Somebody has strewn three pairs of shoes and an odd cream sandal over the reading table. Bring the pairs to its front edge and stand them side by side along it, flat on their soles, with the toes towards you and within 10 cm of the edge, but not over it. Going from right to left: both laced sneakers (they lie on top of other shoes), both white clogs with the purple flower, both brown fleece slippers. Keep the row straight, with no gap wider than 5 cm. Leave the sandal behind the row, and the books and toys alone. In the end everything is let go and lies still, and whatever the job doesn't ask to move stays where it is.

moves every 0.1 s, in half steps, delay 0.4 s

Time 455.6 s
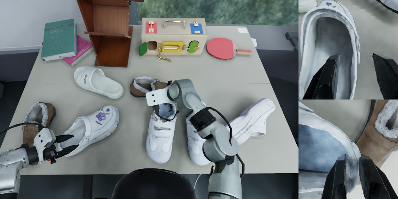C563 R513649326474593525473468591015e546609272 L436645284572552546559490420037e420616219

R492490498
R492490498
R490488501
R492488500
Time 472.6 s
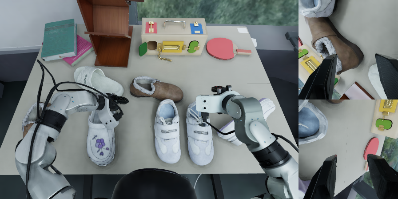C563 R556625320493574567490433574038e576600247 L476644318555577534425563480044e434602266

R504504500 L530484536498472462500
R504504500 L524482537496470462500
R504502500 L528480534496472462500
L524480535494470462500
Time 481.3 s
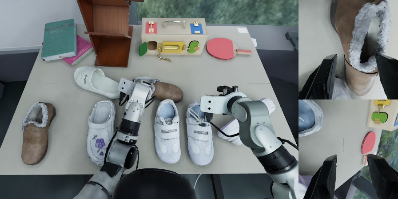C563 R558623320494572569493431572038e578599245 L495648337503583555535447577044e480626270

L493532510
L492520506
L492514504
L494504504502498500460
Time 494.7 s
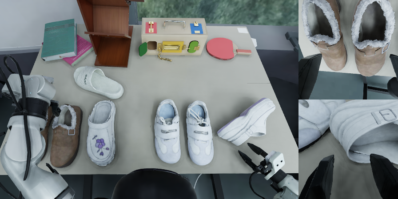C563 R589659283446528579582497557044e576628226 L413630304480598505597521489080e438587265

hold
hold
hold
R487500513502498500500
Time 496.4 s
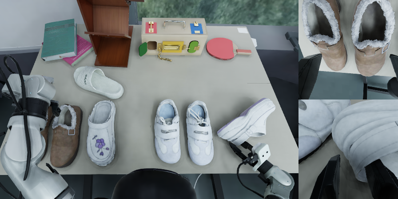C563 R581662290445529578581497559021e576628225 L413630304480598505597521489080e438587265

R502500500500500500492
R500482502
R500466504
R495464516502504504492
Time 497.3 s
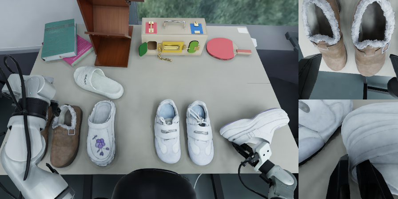C563 R580660290445533577581499558009e578625222 L413630304480598505597521489080e438587265

R496472526510504505492
R496472526508504504492
R495476520508502504492
R497478516508500502492
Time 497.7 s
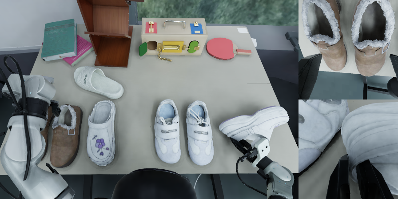C563 R580659293447531579583501555009e578624223 L413630304480598505597521489080e438587265

R499480514508500502492
R499482512508500502492
R499482512508500502492
R499482512508500502492
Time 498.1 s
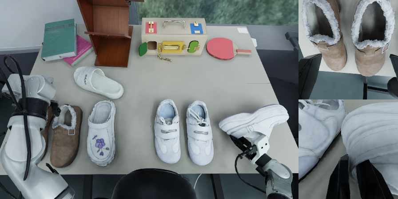C563 R579657295448530580584502554009e578624223 L413630304480598505597521489080e438587265

R498484508508500502492
R500490506
R500492504
R500496502
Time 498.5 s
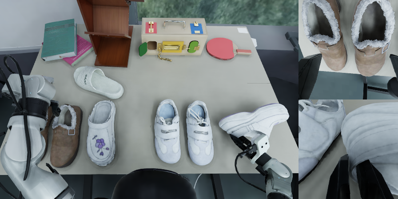C563 R579657296448529580584501554009e578624223 L413630304480598505597521489080e438587265

hold
hold
hold
hold
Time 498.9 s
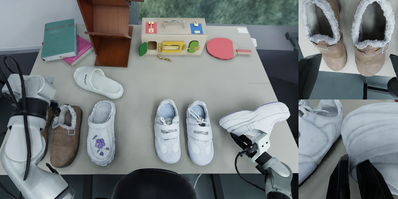C563 R579655297448527581584500554009e578624224 L413630304480598505597521489080e438587265

R489486525502504508492
R479472549505506516492
R474464566507508522492
R470466564505508522492
R467470560503508522492
R464466562503508522492
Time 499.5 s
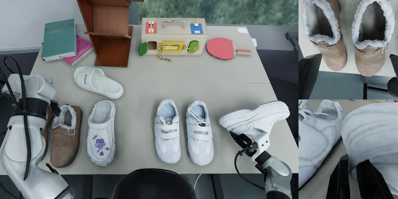C563 R578653299448524582585501553009e578625225 L413630304480598505597521489080e438587265

R473476546503504516492
R469478544503504518492
R463474548503506520492
R453466559503506524492
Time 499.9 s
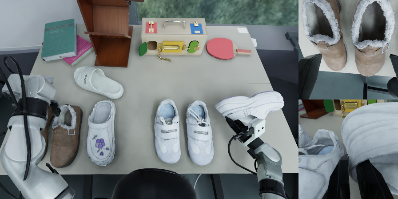C563 R574646311451513586587510548009e577626230 L413630304480598505597521489080e438587265

R462472542503502516492
R460474540501502516492
R455470547501504518492
R441460556503502524492
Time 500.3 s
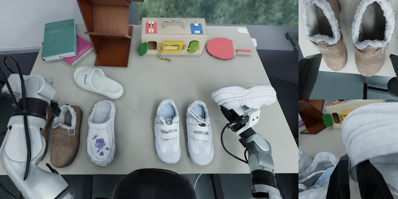C563 R569641320454505589588519544009e575627235 L413630304480598505597521489080e438587265

R456470539503502516492
R456472537501502518492
R448466541501502520492
R433452550504500526492
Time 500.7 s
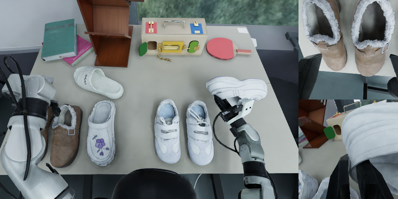C563 R562636328458498590586529541009e572629240 L413630304480598505597521489080e438587265

R452464535503500516492
R440458540499502522492
R425446551498506532492
R403430556498502540492
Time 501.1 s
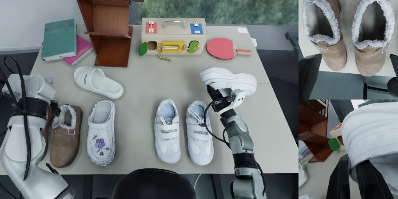C563 R555631336462491592583540538009e568630246 L413630304480598505597521489080e438587265

R407426550496502540492
R418432543494504540492
R420436537492504541492e428490544
R422434529490502541492
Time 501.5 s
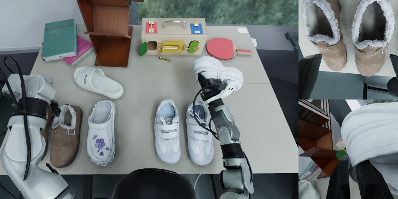C563 R545624344468486594577555534009e562631253 L413630304480598505597521489080e438587265

R425430522490500539492
R429432518490498537492
R425434512488496537492
R428438508488494535492
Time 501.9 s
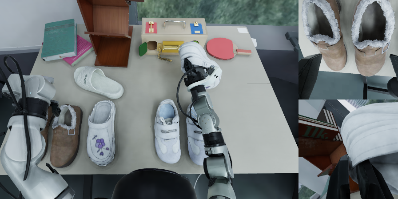C563 R532614352478484596559576526009e550629262 L413630304480598505597521489080e438587265

R430438504488492535492
R432442502486490535492
R432442498484488533492
R436448494482488531492
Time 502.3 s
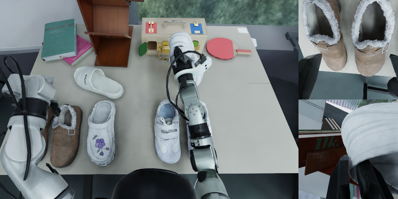C563 R523606356485489598537591516009e540625267 L413630304480598505597521489080e438587265

R437452492480486529492
R439462488478486527492
R441468485477486525492
R443480481475484522492
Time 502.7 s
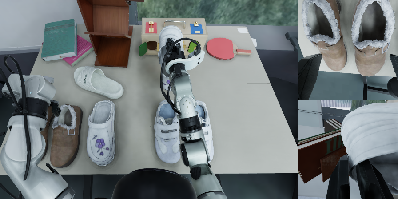C563 R516599358485498599512599504009e533619270 L413630304480598505597521489080e438587265

R447488479473484518492e464470498
R449500477471482514492e466474496
R452508475470484508493
R464516474470486504493
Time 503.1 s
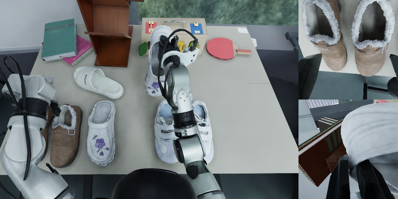C563 R510597357480513597490598485009e528613272 L413630304480598505597521489080e438587265

R456522471470486502493
R448530465468484500493
R444536461468484498493
R445540459470484494493
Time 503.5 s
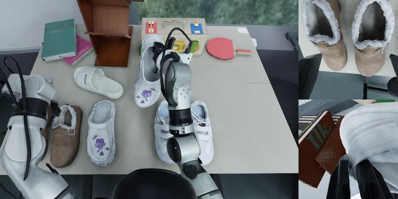C563 R504603354470532590477589460009e523609272 L413630304480598505597521489080e438587265

R447540457471484490493
R458522468481488489493
R462524468483488485493e473494492
R464528466485488483493e473498490
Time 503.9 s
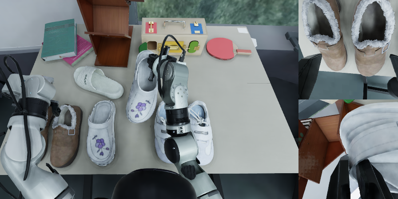C563 R499613348462552576475574437009e522608271 L413630304480598505597521489080e438587265

R468534466485488481493
R478526473491490481493
R483526477493492480493
R483520481497492480493
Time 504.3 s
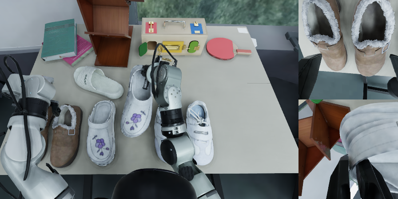C563 R493623341458566562479559422009e519608270 L413630304480598505597521489080e438587265

R487512485501492480493
R487508487501492482493
R489504491503492484493
R490502493505492484493
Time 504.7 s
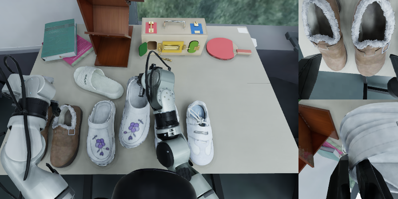C563 R490630336459575552484550415009e517610269 L413630304480598505597521489080e438587265

R488500493505492484493
R487502491503492484493
R490500493505492484493
R490492497507492486493
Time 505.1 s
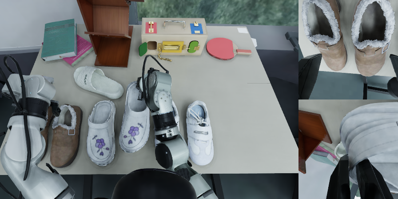C563 R489634334460578548486546413009e516610269 L413630304480598505597521489080e438587265

R492488498509494487493
R494488500509494487493
R494484502511494487493
R494486502511494487493
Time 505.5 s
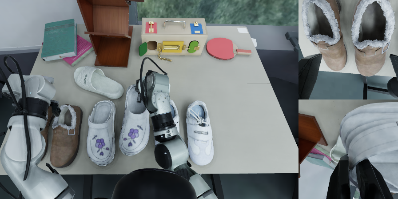C563 R488636332462581545488544411009e516610269 L413630304480598505597521489080e438587265

R494484502511494487493
R494486502510494491493
R496490502506496494493
R496490500
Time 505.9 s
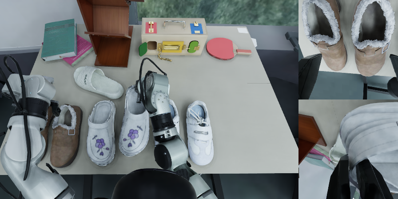C563 R488636332462581545489544411009e515611268 L413630304480598505597521489080e438587265

R498494500
hold
hold
hold
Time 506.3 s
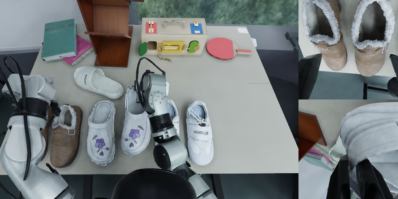C563 R487635332465581547493547412009e515611268 L413630304480598505597521489080e438587265

R493524484492500498493
R486550471484500497493
R484566465480500495493
R492568470484500493493
R494566474487500491493
R499558486494502494493
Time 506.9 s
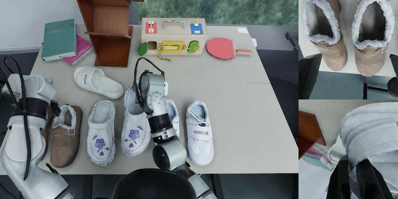C563 R486636331465582545494546411009e514611268 L413630304480598505597521489080e438587265

R504546500498502500493
R506538502
R502534496
R502524496
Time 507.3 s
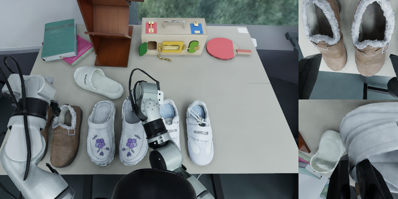C563 R484646326468587538496539408009e512615266 L413630304480598505597521489080e438587265

R500516496
R498514496496500500524
R498514496496500500524
R500510496496500502517
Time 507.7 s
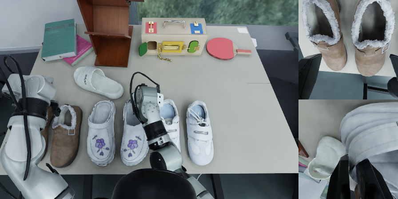C563 R485651326469587539496539408009e513617265 L413630304480598505597521489080e438587265

R500508498
R500506498
R502510496
R502510496
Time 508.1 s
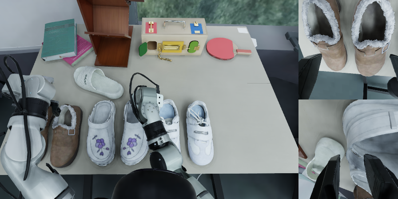C563 R484652326469587538497539408030e513617265 L413630304480598505597521489080e438587265

R504494492
R505476488
R507458482
R511450479
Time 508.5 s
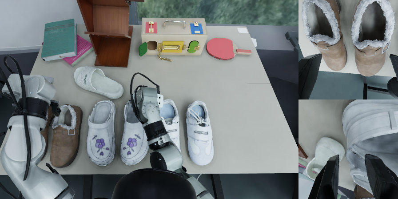C563 R484652326468587538496538408032e513617265 L413630304480598505597521489080e438587265

R513446477
R515446477
R513426475502502496540
R521412475500502494540
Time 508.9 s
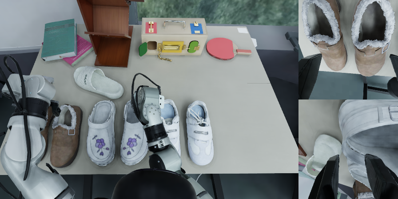C563 R485649323467587536496537407032e511619264 L413630304480598505597521489080e438587265

R554466499493504488534
R575530522487504489515
R574538540495500488506
R565520542501496488500
